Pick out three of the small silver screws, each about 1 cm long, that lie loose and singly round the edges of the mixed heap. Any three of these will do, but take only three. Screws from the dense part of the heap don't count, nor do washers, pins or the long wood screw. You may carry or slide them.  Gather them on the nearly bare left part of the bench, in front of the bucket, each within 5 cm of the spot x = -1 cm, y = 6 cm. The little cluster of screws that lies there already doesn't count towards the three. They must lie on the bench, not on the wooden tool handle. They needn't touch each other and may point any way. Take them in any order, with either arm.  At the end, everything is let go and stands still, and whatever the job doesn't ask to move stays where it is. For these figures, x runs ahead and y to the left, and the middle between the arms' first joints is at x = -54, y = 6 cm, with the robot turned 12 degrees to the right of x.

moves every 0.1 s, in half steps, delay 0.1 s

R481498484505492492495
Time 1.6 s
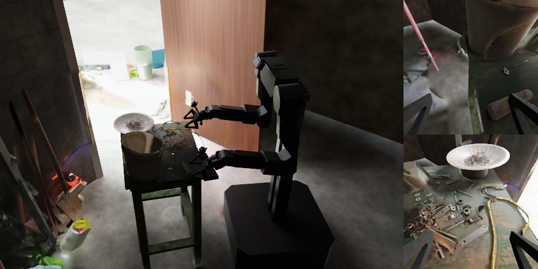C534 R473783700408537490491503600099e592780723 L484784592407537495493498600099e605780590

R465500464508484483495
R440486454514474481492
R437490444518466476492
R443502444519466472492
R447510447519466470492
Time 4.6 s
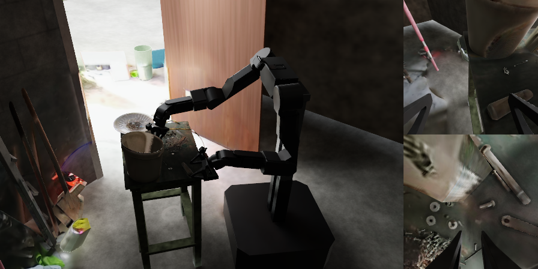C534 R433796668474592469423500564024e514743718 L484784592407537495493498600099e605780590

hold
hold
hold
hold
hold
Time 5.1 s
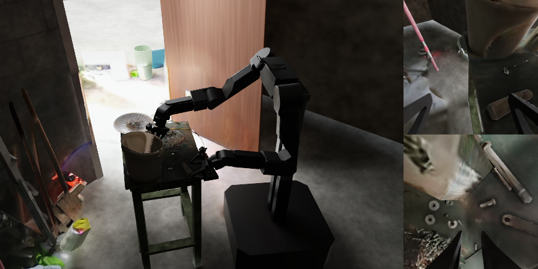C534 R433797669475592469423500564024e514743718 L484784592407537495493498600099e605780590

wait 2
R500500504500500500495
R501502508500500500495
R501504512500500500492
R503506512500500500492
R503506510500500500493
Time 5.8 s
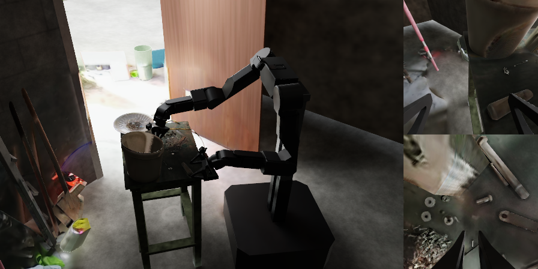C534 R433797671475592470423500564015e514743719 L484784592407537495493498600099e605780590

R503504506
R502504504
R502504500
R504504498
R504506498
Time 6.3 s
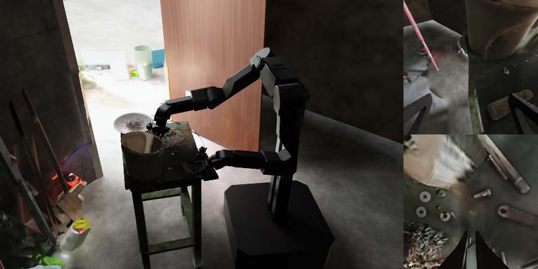C534 R434798672475592470423500564010e515744720 L484784592407537495493498600099e605780590

hold
hold
R500500500
hold
hold
R502502500
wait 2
R500502500
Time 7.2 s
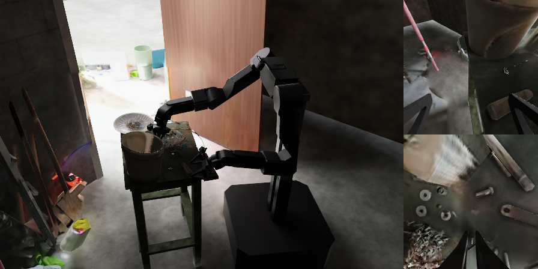C534 R434799672475592469423500564010e515745721 L484784592407537495493498600099e605780590

R502504500
R504508502
R506512503
R506508503
R504504502
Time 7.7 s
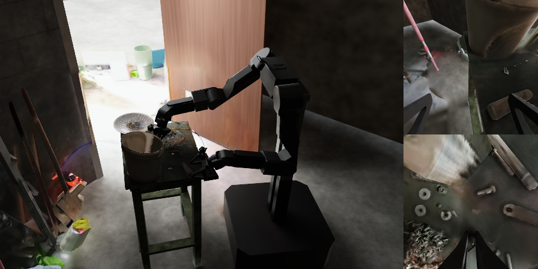C534 R435800672475592469423500564010e516745721 L484784592407537495493498600099e605780590

hold
hold
hold
hold
R502504502
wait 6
R502502500500500500495
R500502500500500500495
hold
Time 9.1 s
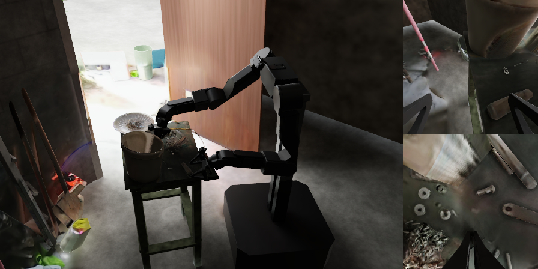C534 R435800673474591469423500564003e516745721 L484784592407537495493498600099e605780590

R502500496
R496494496
R490486495500498502500
R482476494500500504500
R475464494499500506500
R469454493499500508500
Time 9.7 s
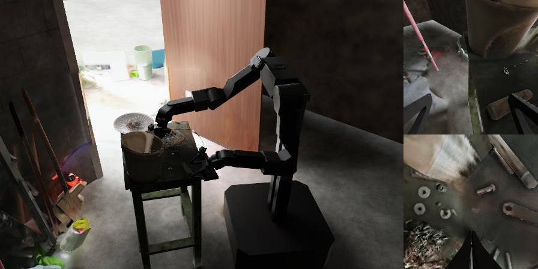C534 R435800673474592469423500564001e516745721 L484784592407537495493498600099e605780590

R461442490497500510500
R467448491497500510500
R477464492497500506500
R485476492
R487478493
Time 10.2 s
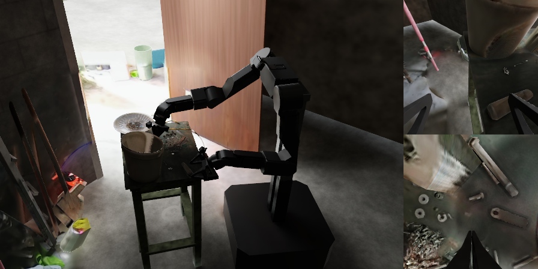C534 R432796673472591469423497564001e514743721 L484784592407537495493498600099e605780590

R487478493
R485478492
R487480493
R490486497
R498496498
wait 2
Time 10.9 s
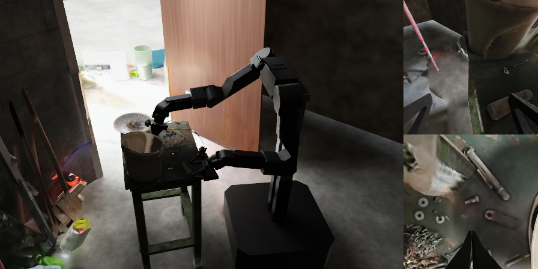C534 R430793673470590469423496564001e514743721 L484784592407537495493498600099e605780590

R524494484500496500500
R545486468500492500500
R567482434496484504500
R578482417494478501500
R579480391492472501500
R572478380492470503500
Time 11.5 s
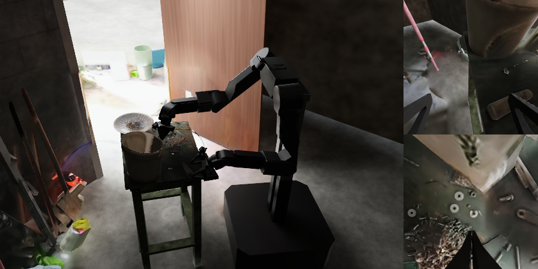C534 R441792666475592469418497557001e520750721 L484784592407537495493498600099e605780590

R568488380494470501500
R570500382496470500500
R568514378496470498500
R564518376496472500500
R551526384498482498500
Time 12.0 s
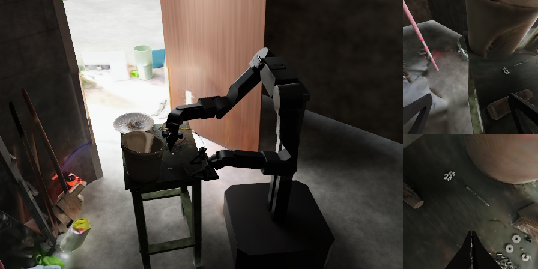C534 R457790637483590459406498534001e522754708 L484784592407537495493498600099e605780590

R542532394500488496500e487484443
R528536414502494496500e483476450
R513532433504494500500
R501524452
R501524466
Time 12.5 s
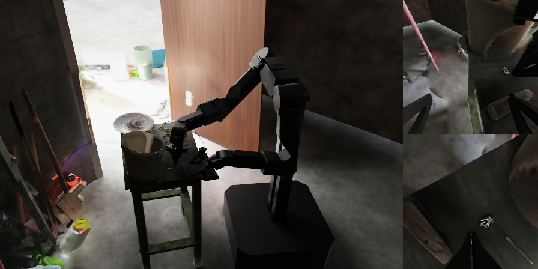C534 R463797615487589457404499527001e520751696 L484784592407537495493498600099e605780590

R500520484
R503514494
R503504494502500500512
R503500492500500500512e492490499
R505498490500498500507e492490499
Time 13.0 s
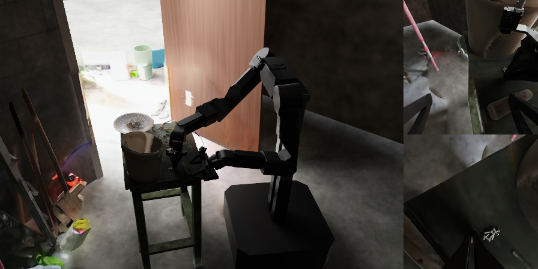C534 R463800613488590457404500528005e518749692 L484784592407537495493498600099e605780590

hold
R496498502
R496500504
hold
hold
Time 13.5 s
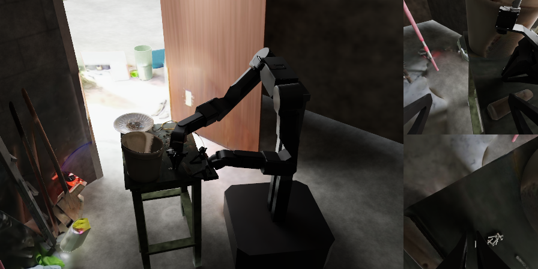C534 R464800611488589457404500527011e517748692 L484784592407537495493498600099e605780590

hold
hold
R505488515
R509476527
R507464553496508502513
R513470576496518500513
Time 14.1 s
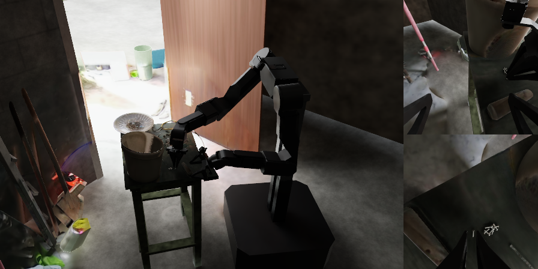C534 R464797615488591460404499527014e518749696 L484784592407537495493498600099e605780590

R501474597496532500507
R488472601496542502500e540540580
R477472596496546502500e531528569
R472480598500544504500
R469490587498544502500
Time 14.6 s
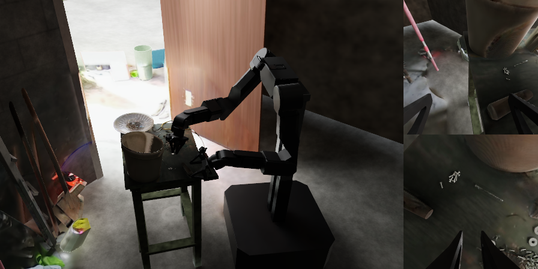C534 R461792639477591467418500557023e526757711 L484784592407537495493498600099e605780590

R465498589498546500500
R453500596500548498500
R446502599500546498500
R443512591500536498500e489486529
R441518587502528498500e481478530
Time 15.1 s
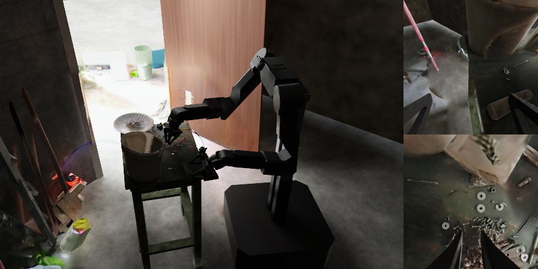C534 R450791659466591478445500583023e528759717 L484784592407537495493498600099e605780590

R448518577502516498500
R460520562500506498500
R485530547
R500530540500506498500
R506524523
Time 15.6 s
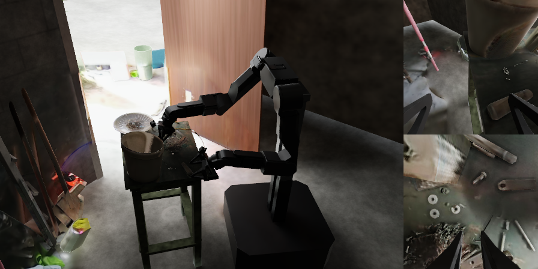C534 R441795671465592482452499588023e525755722 L484784592407537495493498600099e605780590

R511522515
R511520513
R509516513
R507512513
R507512513
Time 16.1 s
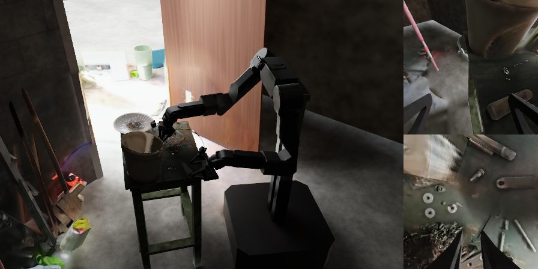C534 R441796672464591482453499588023e526756722 L484784592407537495493498600099e605780590

R505512513
R505508511
R501504506
hold
hold
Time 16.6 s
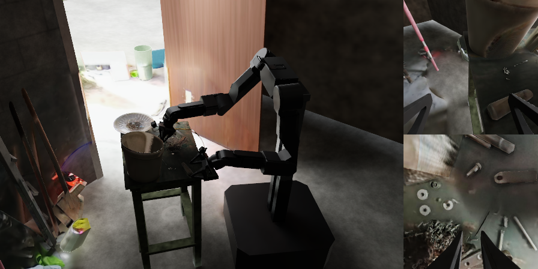C534 R442798674464592482454500589023e527756723 L484784592407537495493498600099e605780590

hold
R503506506500500500495
R505510509500500500495
R505512511
R504508504
R500502500
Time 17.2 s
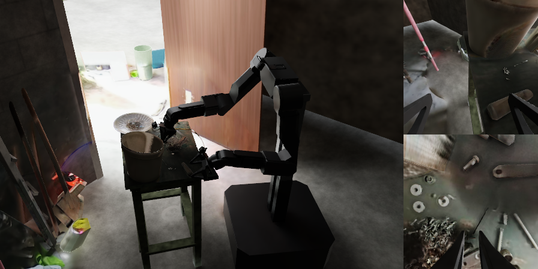C534 R442800675465592482454500589019e527757724 L484784592407537495493498600099e605780590

R500502500
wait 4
R502504500
R502506502
R504508502
R506510503
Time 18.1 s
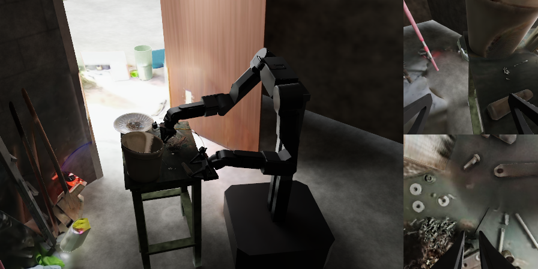C534 R443801675464592482454500589019e528757724 L484784592407537495493498600099e605780590

R506508501
R504506500
R504506500500500498495
R504506500500500498495
R504506500500500498493
R504506498500500500494
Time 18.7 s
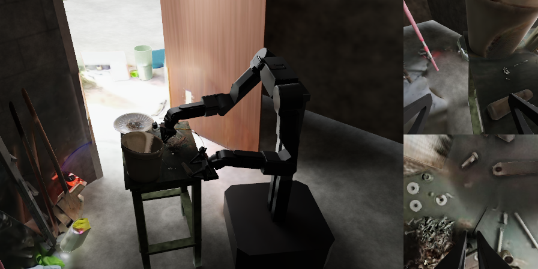C534 R443801676464592482454500589013e528757725 L484784592407537495493498600099e605780590

R498498498500500500495
R494492495500498500495
R486480495500498504495
R476468494499500506495
R471458493499500508506
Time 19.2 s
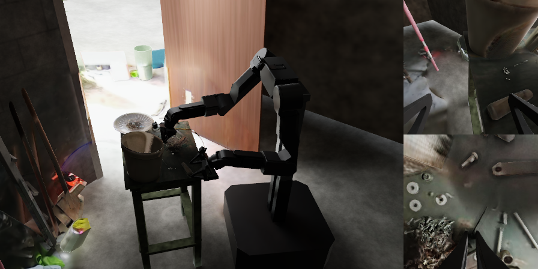C534 R442801676464591482454500589010e528757725 L484784592407537495493498600099e605780590

R463446492499500510500
R469452491499500510500
R479466492499500506500
R487478493
R487480493
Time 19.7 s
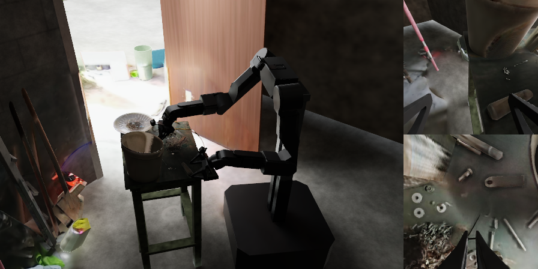C534 R439797676462591482454498589010e526755724 L484784592407537495493498600099e605780590

R487480491
R487480493
R488482495
R494488495
R498496498
hold
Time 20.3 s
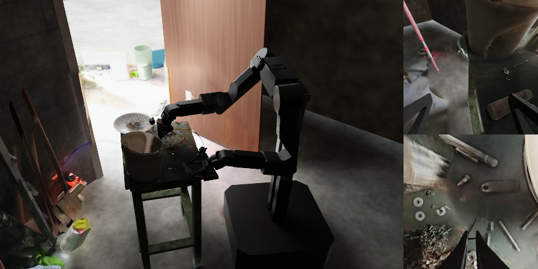C534 R438794676460590482454498589010e525755724 L484784592407537495493498600099e605780590

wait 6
R518492480500490500500
R538484461500482500500
R555480431498468502500
R569490412496458500500
R572504400498450498500
R567504394498448498500
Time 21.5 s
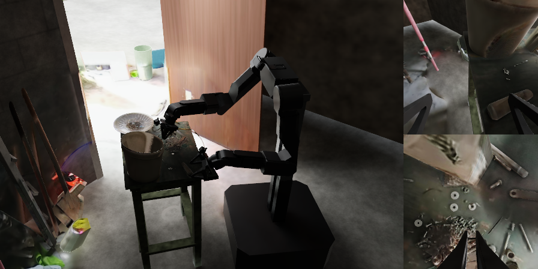C534 R444789667464590475439497579010e526756724 L484784592407537495493498600099e605780590

R557506391498448498500
R549506392498448498500
R539510391500450498500
R537520391502454496500
R534532395503468494500
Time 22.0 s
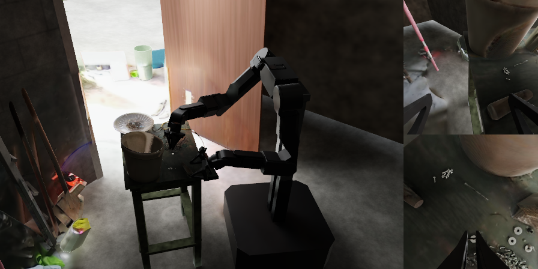C534 R458790639480589459408498540010e521753715 L484784592407537495493498600099e605780590

R528536402502480496500
R519540426504490496500
R514542441504496496500
R504538460
R503534474e483474470
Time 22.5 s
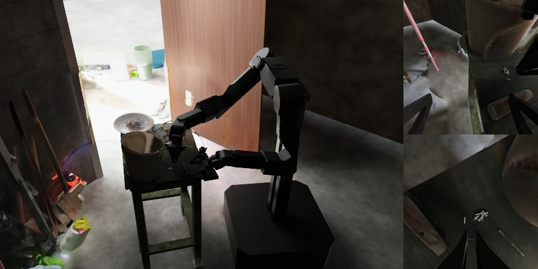C534 R462795619486589456404499527010e517748701 L484784592407537495493498600099e605780590

R501526490e485478485
R502520502506498499500
R504514502502500498514
R506510499502498498507
R506508499
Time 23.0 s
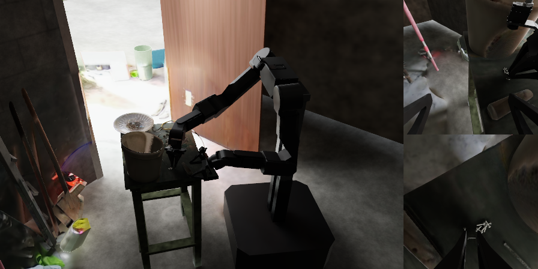C534 R461799616487589457404500528017e514745697 L484784592407537495493498600099e605780590

R506508499
R506506497
R504504496
R504502496
hold
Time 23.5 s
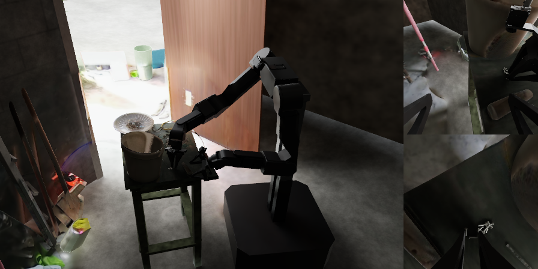C534 R462800616488590458404500527017e514745697 L484784592407537495493498600099e605780590

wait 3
R507488513
R512474523
R512460545496502502507
R510470583500504500507
R489476609500506500505
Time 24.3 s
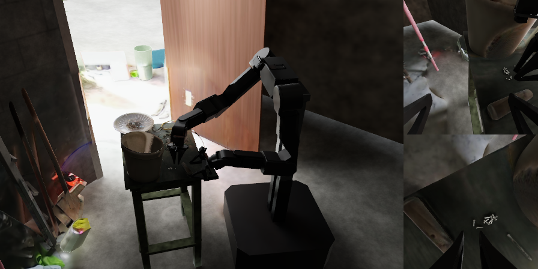C534 R465795617489590459403499524019e515746700 L484784592407537495493498600099e605780590

R471476612500506500500
R448482605502508500500
R432492602504508500500
R419498591504508500500
R415508586504510498500
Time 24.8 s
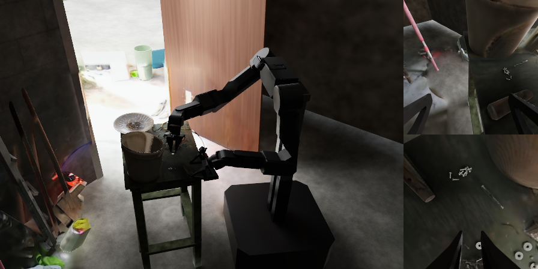C534 R460792638489591461403500525023e515746715 L484784592407537495493498600099e605780590

R432524578504510496500
R447536573504510496500
R474538560504508496500
R495540552506506497500
R504532537
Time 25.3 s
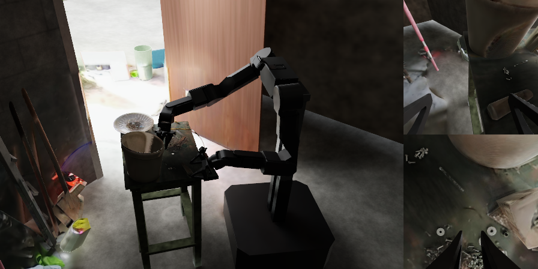C534 R446794650488591460404500529023e509736716 L484784592407537495493498600099e605780590

R505526533
R507526529
R505522527
R504518524
R502516524
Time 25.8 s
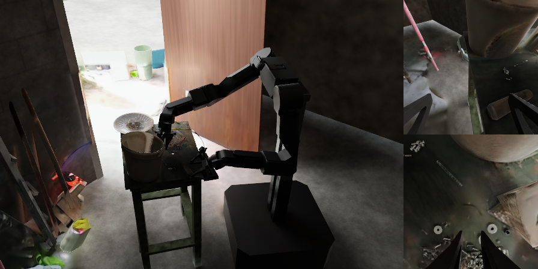C534 R446796651488591460404500529023e509737717 L484784592407537495493498600099e605780590

R502516524
R502516524
R504514520
R503510512
R502504504
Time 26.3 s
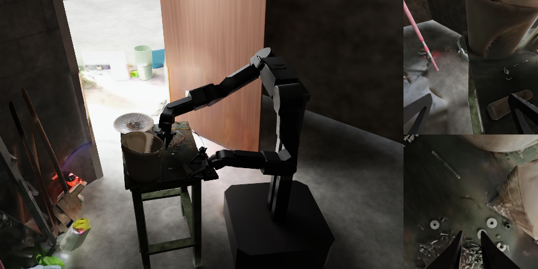C534 R446797654488592462405500530023e510737718 L484784592407537495493498600099e605780590

hold
hold
R502502504500500500495
R503504508500500500495
R505508509500500500494
R506510505
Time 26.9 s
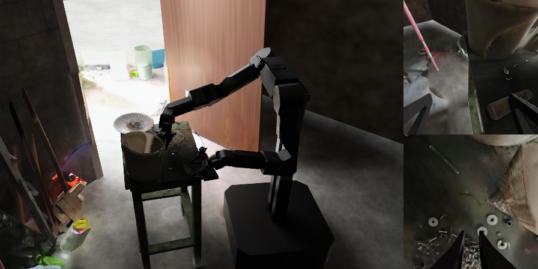C534 R446798655488592462405500530018e510737719 L484784592407537495493498600099e605780590

R506508499
R506506497
R506506499
R506504499
hold
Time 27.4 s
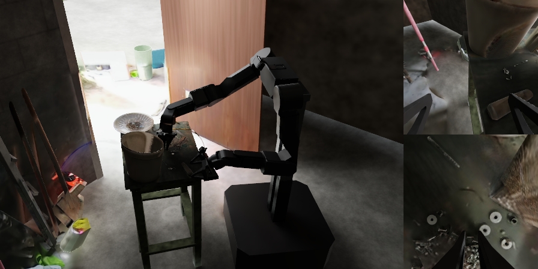C534 R447800656488592462405501530016e511738720 L484784592407537495493498600099e605780590

hold
R502500498
hold
R502502498
R502504498
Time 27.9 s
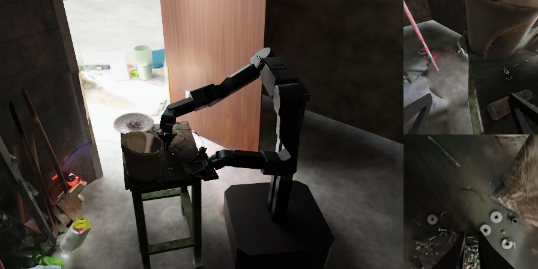C534 R448800656488592462405500530016e511739720 L484784592407537495493498600099e605780590

R504506500
R506510501
R506510501
R506508503
R504508504502502500495
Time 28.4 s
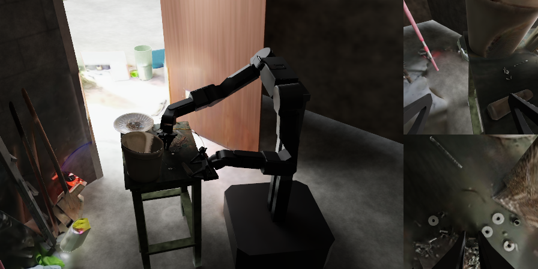C534 R448801656488591461404500530016e511739720 L484784592407537495493498600099e605780590

R504508502502500500495
R506508503500500498494
R506506501500500498495
R498498500500500500495
R494492499500500502495
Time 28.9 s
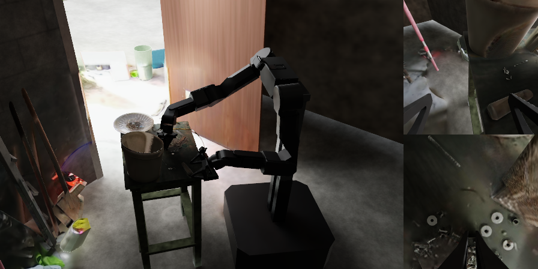C534 R448801656487591462405499530009e512739720 L484784592407537495493498600099e605780590

R486480499500500504495
R476468498499500506506
R468458497499500508500
R460448496499500510500
R466454497499500508500
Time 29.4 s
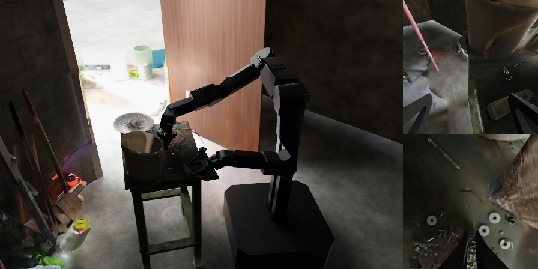C534 R446799656486591462405498530009e511738720 L484784592407537495493498600099e605780590

R478468496
R488484497
R490486497
R490486497
R488486497
R488486497
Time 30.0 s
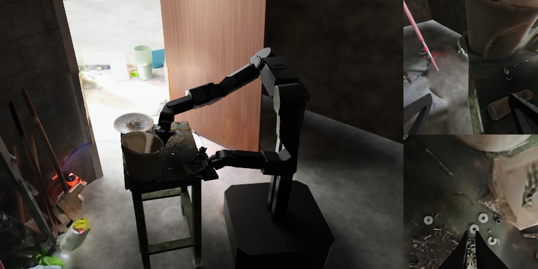C534 R444795656484591462405496529009e510736720 L484784592407537495493498600099e605780590

R492488495
R497494494
R500498496
hold
R521490486
R543482472498500500500
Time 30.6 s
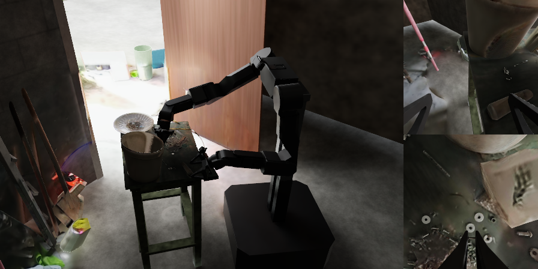C534 R443794656483591462405495530009e509735720 L484784592407537495493498600099e605780590

R568478436490494499500
R577486429492494497500
R571494410492494499500
R565496388490492499500
R556508377490492497500
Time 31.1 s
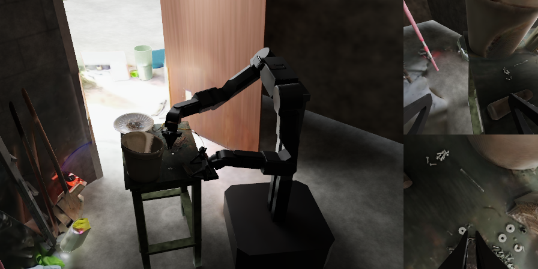C534 R454792647485592463405497531009e515744720 L484784592407537495493498600099e605780590

R543522390494492497500
R528536418498496496500
R516548441
R506542460
R501530472
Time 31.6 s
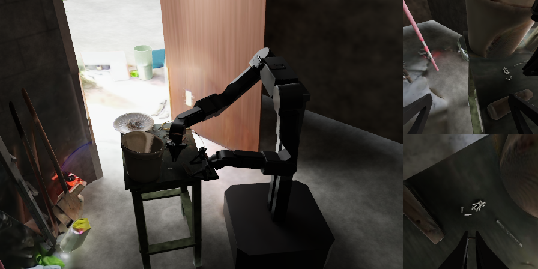C534 R462795623487589456404500527009e516747705 L484784592407537495493498600099e605780590

R498516484
R501512492
R503508494502498500514
R505504492502498500507
R505500490
